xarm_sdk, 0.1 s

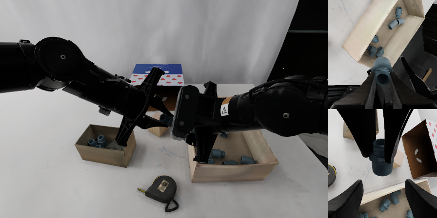R 253 -74 203, 55 47 -69, 83 -20 52, 58. L 243 -23 231, 26 -68 -69, 57 -47 68, 18. Camera -33 -29 482, 77 1 -63, 1 -100 -1
right.set_servo_cartesian([252.7, -74.5, 203.0, 143.0, -29.7, 97.0])
right.set_gripper_position(493)
left.set_servo_cartesian([242.8, -23.5, 230.6, 135.6, 15.1, 36.1])
left.set_gripper_position(155)

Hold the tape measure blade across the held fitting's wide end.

right.set_servo_cartesian([201.7, -96.9, 172.1, 155.9, -26.6, 89.0])
right.set_gripper_position(818)
left.set_servo_cartesian([224.6, 24.5, 280.2, 133.3, 7.5, 32.2])
left.set_gripper_position(0)
